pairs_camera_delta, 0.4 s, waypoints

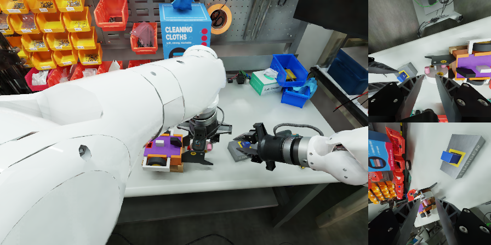R 171 72 640, -59 -1 80, 36 89 28, 32. L 67 54 626, 14 49 86, -97 -10 21, 23. Camera 658, 0 -69 -73

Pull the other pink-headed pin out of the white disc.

R: position x=+0 y=+0 z=+0 grip=+1 | L: position x=+12 y=+6 z=+3 rotation rx=-2.0 ry=-5.7 rz=-7.8 grip=+1
